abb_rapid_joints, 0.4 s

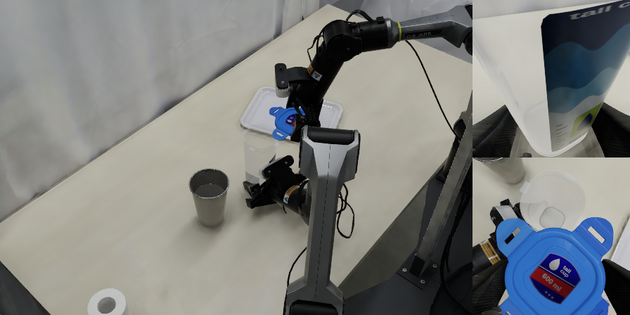R joints 41 98 -83 0 60 -3, 302 -27 209, 23 24 -94, 71 -71 -1, 88. L joints -56 130 -45 -46 -62 6, 347 26 24, 89 -19 -41, -21 -98 -1, 68. Camera -183 667 964, 48 -50 -72, -73 -69 -1
T_ROB_R: MoveAbsJ [40.8,97.6,-83.1,-0.4,60.2,-3.1], vmax, fine, tool0;
T_ROB_R: g_MoveTo 87.6;
T_ROB_L: MoveAbsJ [-55.9,130.4,-44.8,-45.8,-61.9,6.0], vmax, fine, tool0;
T_ROB_L: g_MoveTo 68.2;

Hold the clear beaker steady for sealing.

T_ROB_R: g_MoveTo 47.0;
T_ROB_L: MoveAbsJ [-52.0,130.1,-41.0,-33.2,-64.7,2.3], vmax, fine, tool0;
T_ROB_L: g_MoveTo 27.3;
